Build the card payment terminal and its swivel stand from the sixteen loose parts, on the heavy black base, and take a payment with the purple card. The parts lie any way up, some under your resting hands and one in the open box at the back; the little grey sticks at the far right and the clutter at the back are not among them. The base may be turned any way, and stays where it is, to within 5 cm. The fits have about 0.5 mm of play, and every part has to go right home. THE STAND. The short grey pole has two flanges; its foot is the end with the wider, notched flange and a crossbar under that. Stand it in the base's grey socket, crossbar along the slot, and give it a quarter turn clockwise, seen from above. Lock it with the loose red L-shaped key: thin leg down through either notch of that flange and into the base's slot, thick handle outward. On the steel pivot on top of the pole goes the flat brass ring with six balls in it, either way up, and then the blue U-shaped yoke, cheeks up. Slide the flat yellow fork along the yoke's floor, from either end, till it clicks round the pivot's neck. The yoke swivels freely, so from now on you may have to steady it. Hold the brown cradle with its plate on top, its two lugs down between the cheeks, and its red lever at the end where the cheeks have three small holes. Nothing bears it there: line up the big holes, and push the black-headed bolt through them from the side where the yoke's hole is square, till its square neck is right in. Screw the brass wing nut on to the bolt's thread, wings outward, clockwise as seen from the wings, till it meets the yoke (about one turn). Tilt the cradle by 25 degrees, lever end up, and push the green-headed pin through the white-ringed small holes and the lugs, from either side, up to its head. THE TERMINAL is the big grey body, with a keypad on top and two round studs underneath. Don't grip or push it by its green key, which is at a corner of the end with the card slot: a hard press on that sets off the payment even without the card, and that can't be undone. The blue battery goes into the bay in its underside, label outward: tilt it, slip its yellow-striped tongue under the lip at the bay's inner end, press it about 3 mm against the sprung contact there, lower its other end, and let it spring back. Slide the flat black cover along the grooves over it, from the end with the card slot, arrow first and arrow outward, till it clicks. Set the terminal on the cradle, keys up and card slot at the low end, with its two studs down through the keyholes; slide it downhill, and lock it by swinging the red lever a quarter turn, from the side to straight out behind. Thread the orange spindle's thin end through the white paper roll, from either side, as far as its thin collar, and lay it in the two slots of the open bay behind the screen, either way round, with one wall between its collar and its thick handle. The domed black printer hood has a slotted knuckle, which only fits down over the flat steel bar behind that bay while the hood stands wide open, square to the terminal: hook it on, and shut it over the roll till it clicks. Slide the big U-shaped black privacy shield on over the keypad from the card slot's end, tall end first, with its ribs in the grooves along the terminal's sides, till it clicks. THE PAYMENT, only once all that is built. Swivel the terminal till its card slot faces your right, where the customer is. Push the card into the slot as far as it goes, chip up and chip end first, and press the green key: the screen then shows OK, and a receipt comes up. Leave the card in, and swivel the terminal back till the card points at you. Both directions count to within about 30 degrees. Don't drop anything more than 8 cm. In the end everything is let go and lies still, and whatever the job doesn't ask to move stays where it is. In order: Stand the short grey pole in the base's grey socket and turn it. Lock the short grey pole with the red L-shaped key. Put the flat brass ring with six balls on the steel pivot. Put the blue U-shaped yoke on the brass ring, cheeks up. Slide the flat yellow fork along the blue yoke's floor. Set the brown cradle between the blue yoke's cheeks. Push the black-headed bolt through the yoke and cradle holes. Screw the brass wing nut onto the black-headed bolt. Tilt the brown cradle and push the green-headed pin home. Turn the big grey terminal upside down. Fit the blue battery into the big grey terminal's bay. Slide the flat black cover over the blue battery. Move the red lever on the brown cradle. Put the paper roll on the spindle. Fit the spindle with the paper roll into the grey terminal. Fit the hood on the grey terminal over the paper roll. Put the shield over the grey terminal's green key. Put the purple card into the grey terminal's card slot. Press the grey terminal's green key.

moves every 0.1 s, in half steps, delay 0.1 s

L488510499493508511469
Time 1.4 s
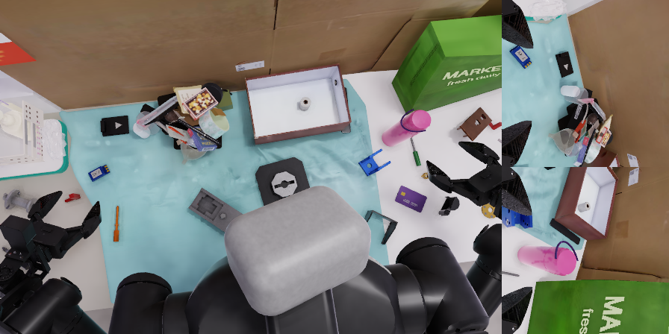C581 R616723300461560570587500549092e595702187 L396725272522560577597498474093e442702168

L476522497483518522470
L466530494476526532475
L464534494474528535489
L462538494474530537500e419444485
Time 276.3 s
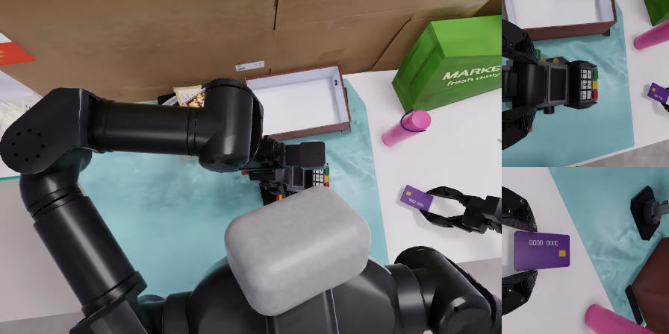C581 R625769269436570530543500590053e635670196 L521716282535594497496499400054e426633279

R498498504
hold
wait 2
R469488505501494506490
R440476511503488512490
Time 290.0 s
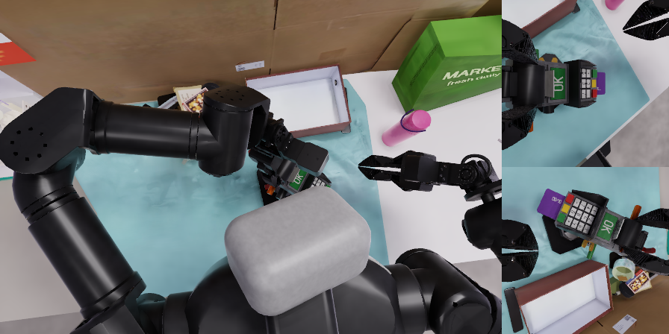C581 R565719287439577520513484598000e637663195 L522716283529593480445499416054e426630279

L502502504500550502490
L504502504500550500490
L504502504500552500490
L506502505498552502490
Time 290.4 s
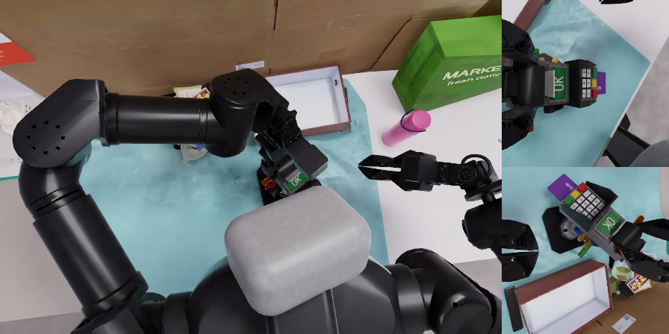C581 R565719287439576521513484598000e637663195 L522716284520594471418499442054e431629281

Re504488500 L508502503498550502490
Re504488500 L508502503500550500490
L506502501500546500490
L506502499500540500490
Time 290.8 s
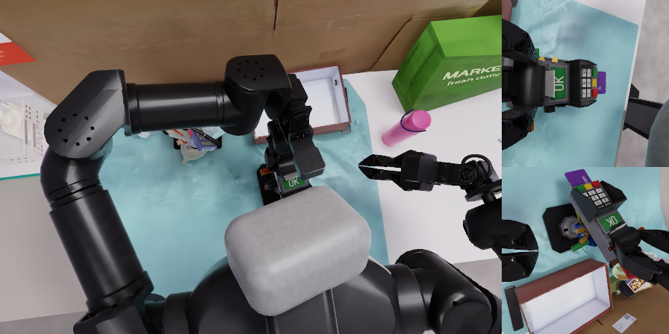C581 R565719288439577521513483598000e637662195 L523716285508594466403499475054e438632283

L504502498498522500490
L502502498498506500490
hold
hold
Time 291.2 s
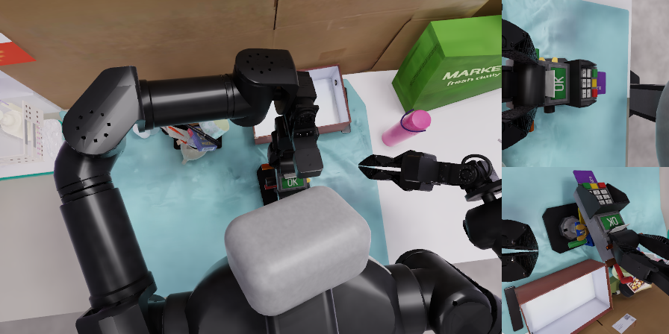C581 R565719287439577521513483598000e637662195 L524716286503594465401499488054e442634285

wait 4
R500500500500500500540
R500500500500500500540 L500498498
R500500500500500500540 L500498498500502500515
R500500500500500500540 L500500498500502500515
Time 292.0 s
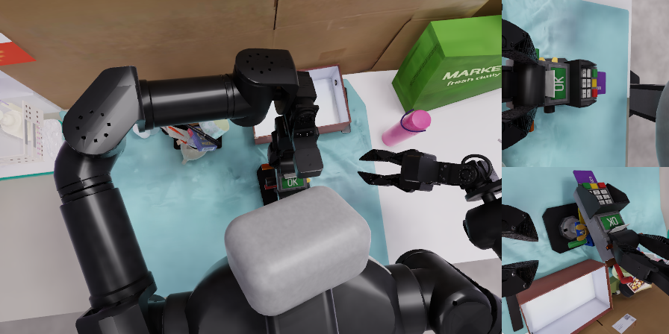C581 R565719287439577521513483598031e637662195 L524716286503594465401499488054e442634285

R500500500500500500533 L500500498500502500513
R500500500500500500522 L500498500500500500506
R500500500500500500510
hold
